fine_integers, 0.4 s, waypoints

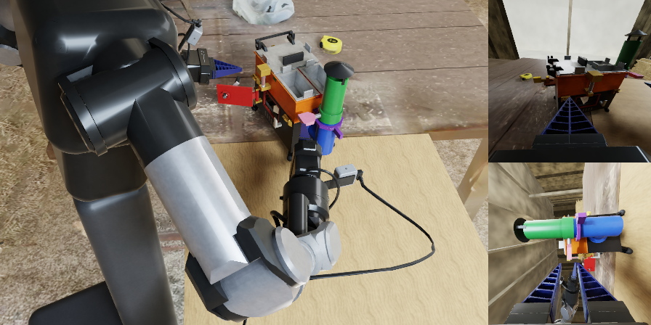R 363 -94 179, 57 82 4, -1 6 -100, 33. L 351 196 169, 94 -33 -11, -32 -94 10, 0. Camera -108 -718 895, 32 61 -73, 89 -46 0
36326,-9358,17855,-14599,4991,-4508,3305,35078,19599,16923,21309,-2556,18789,0

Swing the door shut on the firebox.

36338,-9343,17856,-14616,4982,-4520,3198,34241,25203,19220,19510,-4597,17034,0
